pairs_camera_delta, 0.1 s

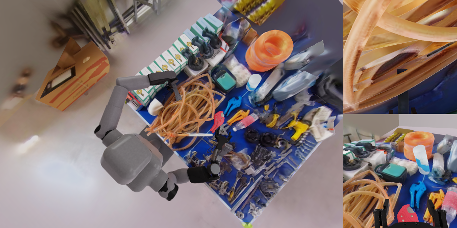R 355 116 913, 40 -84 37, 91 41 -4, 70. L 3 -227 1211, -1 9 100, -92 39 -4, 34. Camera 1217, 0 -13 -99

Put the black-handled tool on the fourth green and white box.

L: position x=-5 y=+3 z=+23 rotation rx=-0.4 ry=-0.2 rz=-0.5 grip=-1
